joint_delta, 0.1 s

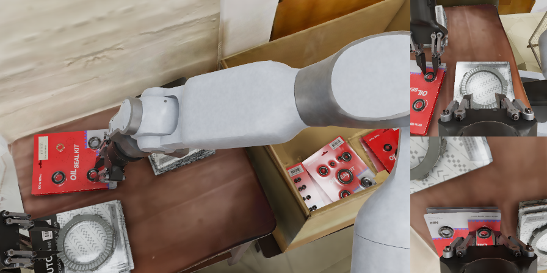R joints -125 -82 80 99 -79 18 10, 400 172 35, 0 53 -85, -100 1 0, 27. L joints 150 -15 -115 -129 -38 26 67, 258 233 96, 5 -57 -82, -99 -15 4, 41. Camera 119 -29 875, 38 -4 -93, -9 -100 0

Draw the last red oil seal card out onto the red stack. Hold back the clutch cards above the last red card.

R499501502500499502499473 L501500499500500500500501
